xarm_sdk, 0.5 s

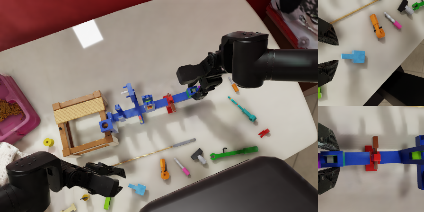R 381 -178 95, 1 26 -97, 100 -3 0, 30. L 156 173 78, -30 -40 -87, -81 59 1, 31. Camera 168 29 942, 23 -8 -97, -33 -94 0
right.set_servo_cartesian([380.6, -177.9, 94.5, 179.9, -15.0, 88.6])
right.set_gripper_position(267)
left.set_servo_cartesian([155.9, 172.5, 78.4, 179.5, -29.8, -125.8])
left.set_gripper_position(279)

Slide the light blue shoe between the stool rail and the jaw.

right.set_servo_cartesian([380.3, -173.9, 92.5, 179.7, -15.2, 88.9])
right.set_gripper_position(0)
left.set_servo_cartesian([148.2, 173.2, 65.2, 179.8, -29.8, -128.4])
left.set_gripper_position(273)
